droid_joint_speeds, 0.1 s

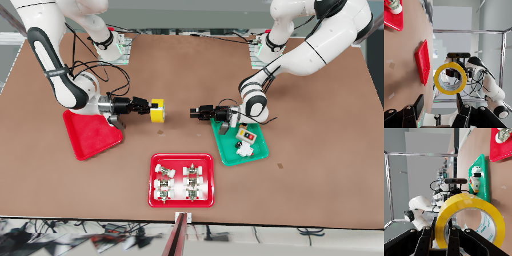R joints 8 22 6 -123 97 103 -55, 515 -136 266, 0 100 -7, -1 -7 -100, 23. L joints 13 48 -44 -111 -94 126 66, 512 22 195, 1 -100 0, 2 0 100, 62. Camera 835 28 936, -32 0 -95, -1 100 0

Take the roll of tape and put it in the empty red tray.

[0.00, -0.30, -0.14, -0.08, -0.55, 0.37, 0.37, 1.00, 0.05, -0.02, 0.03, -0.03, 0.08, -0.08, -0.04, 0.31]
